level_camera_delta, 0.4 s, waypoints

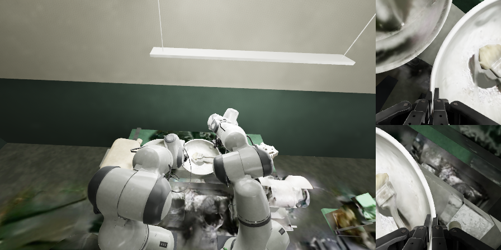R 242 956 686, -19 98 -11, 83 22 51, 6. L -15 952 524, 18 98 11, 84 -21 51, 6. Camera 1088, 2 72 69, 100 -2 0

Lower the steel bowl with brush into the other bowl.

R463429501499500499494 L460429502499500501495
